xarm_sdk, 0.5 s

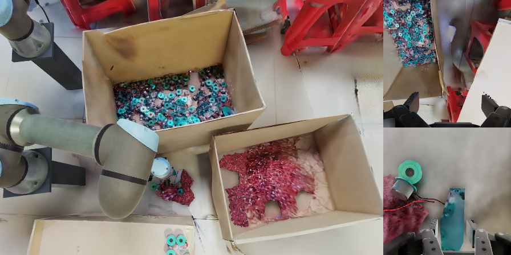R 461 -297 13, 0 0 -100, -4 100 0, 44. L 377 318 825, 49 -2 -87, 3 100 0, 88. Camera 571 -405 1304, 3 25 -97, 99 -12 0
right.set_servo_cartesian([460.6, -297.5, 12.8, 179.8, 0.3, -177.9])
right.set_gripper_position(430)
left.set_servo_cartesian([376.8, 318.3, 825.1, -179.7, 29.1, 178.6])
left.set_gripper_position(850)

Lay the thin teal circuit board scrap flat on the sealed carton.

right.set_servo_cartesian([461.0, -297.9, 11.7, 179.8, -0.2, -177.9])
right.set_gripper_position(304)
